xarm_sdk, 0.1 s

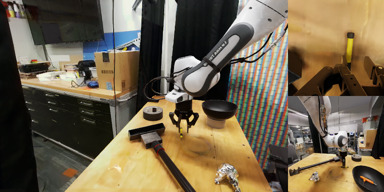R 583 -8 27, -2 -1 -100, -93 -36 3, 35. Camera 385 609 420, 54 -78 -32, -83 -55 -4
arm.set_servo_cartesian([583.5, -8.4, 26.7, 178.5, -0.2, -68.7])
arm.set_gripper_position(343)

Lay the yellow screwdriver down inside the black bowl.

arm.set_servo_cartesian([592.6, -9.1, 15.5, 179.9, -0.4, -68.5])
